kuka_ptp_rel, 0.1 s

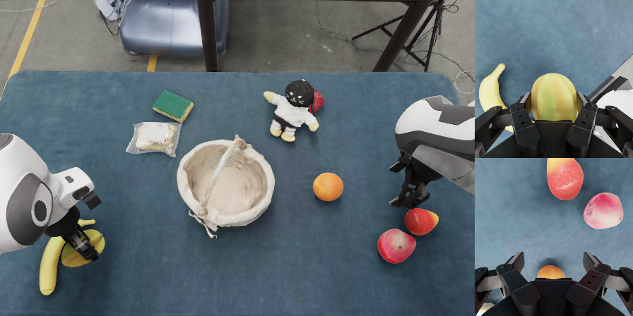R joints 9 0 -30 -148 14 137 26, 382 -377 125, -9 21 -97, -96 23 14, 85. L joints 5 -15 15 -168 4 135 12, 234 324 102, -30 -11 -95, -63 -72 28, 61. Camera 120 -20 859, 41 1 -91, 2 -100 -1

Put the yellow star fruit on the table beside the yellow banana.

R: PTP_REL {A1 0.82, A2 -0.47, A3 3.13, A4 -1.01, A5 -2.68, A6 2.19, A7 8.38}
L: PTP_REL {A1 -0.01, A2 1.77, A3 -0.26, A4 0.04, A5 -0.86, A6 1.64, A7 0.58}
L: GRIP(21.0)
